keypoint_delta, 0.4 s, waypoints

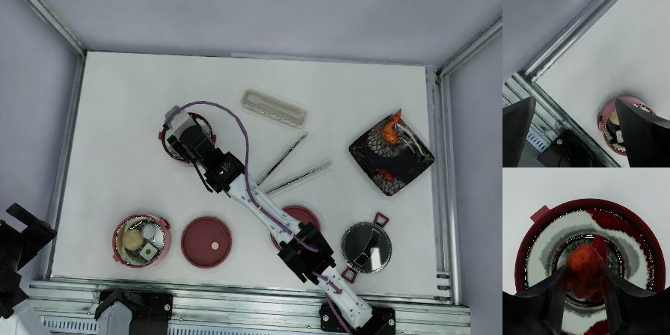R -182 917 276, -59 55 59, 71 0 71, 38. L -490 753 2, -43 77 47, 73 0 68, 89. Camera 1009, 0 98 21, 100 0 0

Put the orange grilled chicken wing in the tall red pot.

R493494509524487536470487482 L500500500503500503497500497
